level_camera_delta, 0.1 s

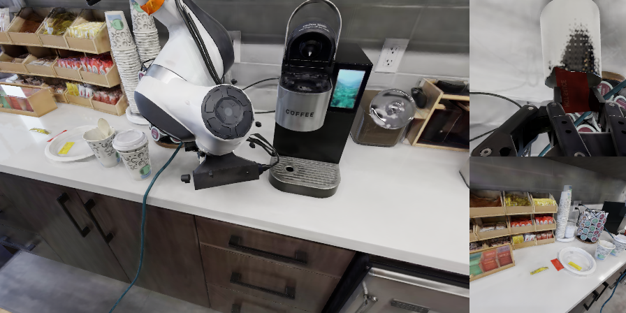R -67 361 516, -17 67 72, -97 0 -23, 34. Camera 478, 0 61 79, 100 0 0

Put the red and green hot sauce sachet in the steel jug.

R499499498500500500471
